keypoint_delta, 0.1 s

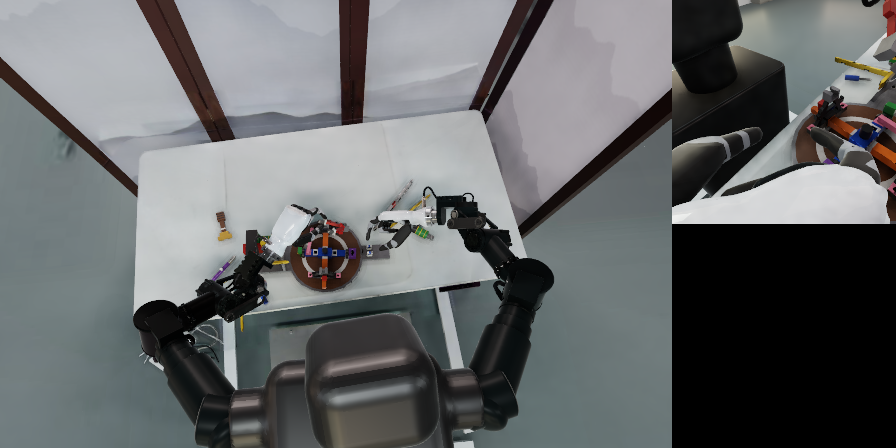R 90 1078 358, -60 34 -72, -75 9 66, 38, tips -32 126 185, -37 179 193, -34 130 137, -57 133 135, -75 133 133. L -47 1028 402, 86 48 17, 26 -70 66, 15, tips 46 132 180, 53 164 188, 48 129 136, 70 130 131, 89 132 128. Camera 1244, -1 93 36, 100 2 0

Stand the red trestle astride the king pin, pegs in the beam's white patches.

R501511501493479497489484505t500501500i500499500 L502511498499505486507484506t500500500i500500500r500500500
